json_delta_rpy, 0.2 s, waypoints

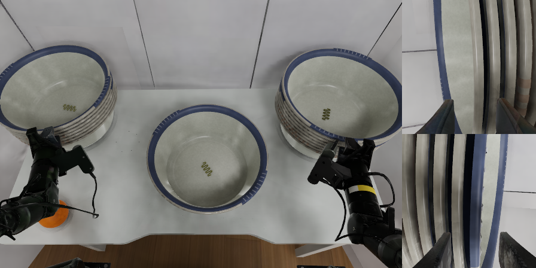R 314 -363 226, 94 -21 -27, 26 -6 96, 30. L 337 416 215, 91 33 -26, -25 -8 -96, 29. Camera -5 -2 804, 51 2 -86, 2 -100 -1

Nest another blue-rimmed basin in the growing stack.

{"right": {"position": {"x": -0.1, "y": -0.1, "z": -0.3}}, "left": {"position": {"x": 2.0, "y": 0.1, "z": -1.3}, "rotation": {"roll": -0.1, "pitch": 0.2, "yaw": -0.1}}}
